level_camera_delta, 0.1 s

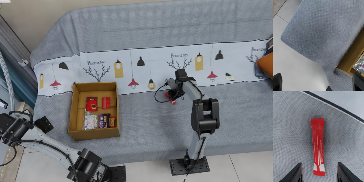R 214 927 533, -15 96 23, 84 0 54, 43. L -466 714 233, -28 90 34, 75 -2 66, 86. Camera 985, -2 85 53, 100 3 0

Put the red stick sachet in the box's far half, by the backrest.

R499507500500500500499 L502497499500500501501
